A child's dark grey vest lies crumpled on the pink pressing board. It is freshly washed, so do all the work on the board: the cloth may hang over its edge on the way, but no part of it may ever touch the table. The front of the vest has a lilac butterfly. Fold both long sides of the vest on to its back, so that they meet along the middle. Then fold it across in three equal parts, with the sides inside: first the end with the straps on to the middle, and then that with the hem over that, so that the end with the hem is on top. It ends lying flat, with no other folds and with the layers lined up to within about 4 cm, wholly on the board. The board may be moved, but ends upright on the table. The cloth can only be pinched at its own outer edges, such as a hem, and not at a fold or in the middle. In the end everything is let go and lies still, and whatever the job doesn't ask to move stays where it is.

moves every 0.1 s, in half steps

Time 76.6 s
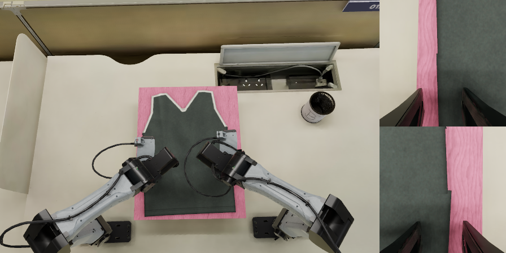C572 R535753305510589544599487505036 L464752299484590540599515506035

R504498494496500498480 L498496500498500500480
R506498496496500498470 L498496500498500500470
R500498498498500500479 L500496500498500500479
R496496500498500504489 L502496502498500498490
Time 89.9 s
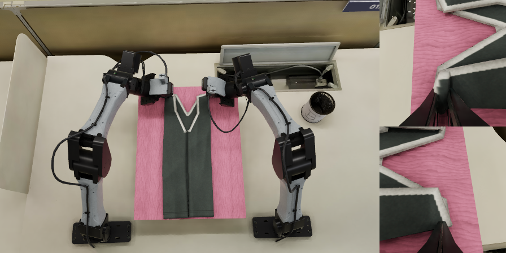C572 R518754361431571513503485599000 L483752363568572511499516401012

R502496498
R502496498
R502496498 L498496500
R502496498 L498496500
R502496498 L498496502
R502496498 L498496502
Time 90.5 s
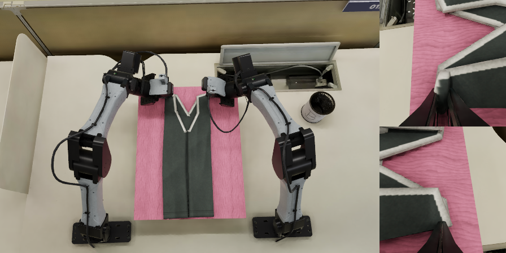C572 R518754361431571513503485599000 L483752363568572511499516401012

R502496498 L498496502
R502496498
R502496498
hold
hold
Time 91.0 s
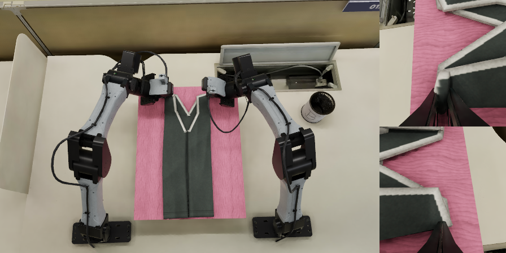C572 R518754361431571513503485599000 L483752363568573511499516401012

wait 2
R500496502
R500496502 L502496500
R500496502 L502496502
R500496502
R500496502
R500496502
R500496502
R500496502
R500496502
R500496502500500500540
R500496502500500500540
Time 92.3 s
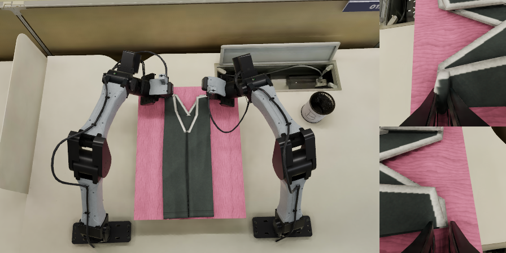C572 R519753361431571513503485599028 L483752363567573511499516401012

R500498502500500500523
hold
hold
hold
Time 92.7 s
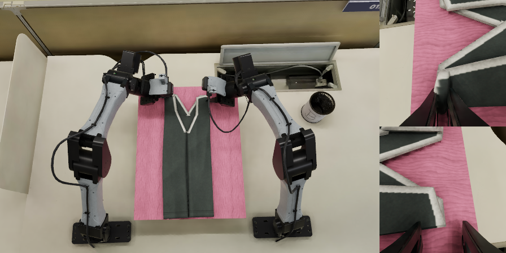C572 R519753361431571513503485599039 L483752363567573512499516401012

R498474502
R498446502
R496446510506498502500
R491460516510498504500
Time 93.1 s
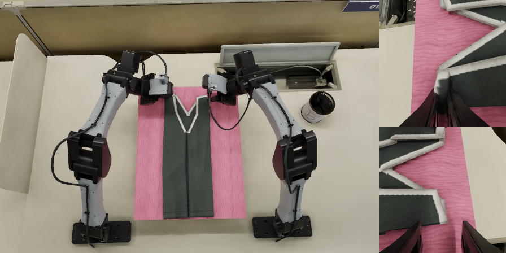C572 R519749360432573511503488599039 L483752363567573512499516401012

R494480510506498502500
R494486508506498502500
R494486510508498504500
R494488508506498504500
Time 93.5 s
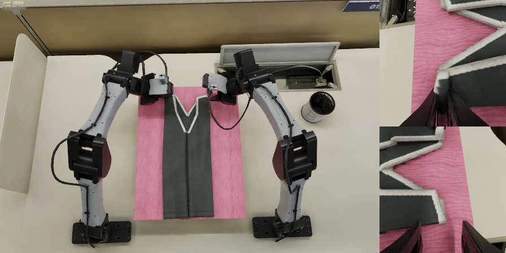C572 R519748361433573512503487599039 L483752363567573512499516401012

R494488506506498504500
R494490504
R496490504
R496492502
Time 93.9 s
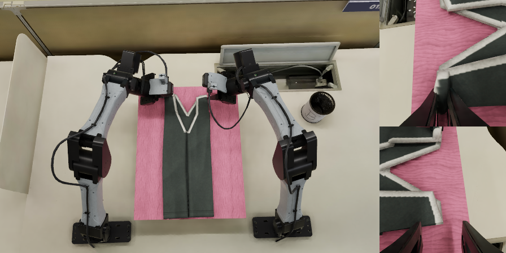C572 R519747361432572513503486599039 L483752363567573512499517401012

R496494500
R498496500
hold
hold
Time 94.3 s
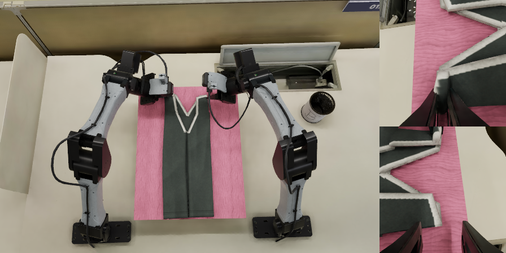C572 R519747361431572513503486599039 L483752363567573512499517401012

hold
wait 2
R482502495500482498500
R464502492500464498500
R464520496502468500500
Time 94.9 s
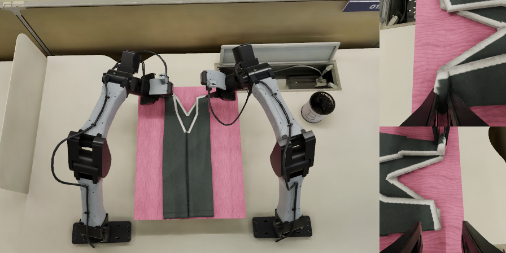C572 R516743361430571508495484599039 L483752363567573512499517401012

R474550497500478500500
R490564494494490498500
R496564494494494498500
R498568490490496498500
